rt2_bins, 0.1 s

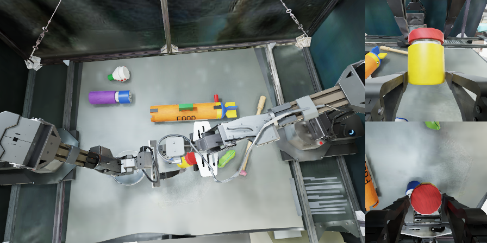R -68 -55 152, -2 31 -95, -100 -2 1, 52. L -70 -17 96, 2 -100 -9, -100 -2 1, 52. Camera -181 -17 835, 32 -1 -95, -9 -100 -1

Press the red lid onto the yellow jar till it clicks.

0 128 128 127 132 128 128 108 127 128 129 128 128 128 106
